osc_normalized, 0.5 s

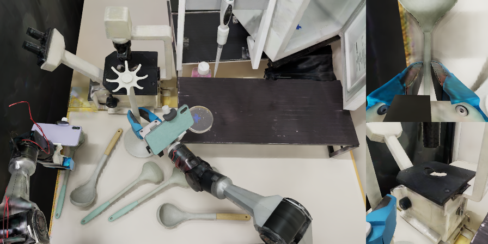R 433 113 204, 79 59 -18, 60 -80 0, 15. L 322 369 13, 17 -1 -99, -9 -100 0, 11. Camera -2 3 1046, 43 -5 -90, -4 -100 3

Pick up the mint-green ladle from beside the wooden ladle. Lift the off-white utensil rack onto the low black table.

[-0.030, -0.126, 0.379, 0.062, 0.066, -0.022, 1.00, -0.004, 0.005, 0.005, 0.000, 0.000, 0.000, 1.00]
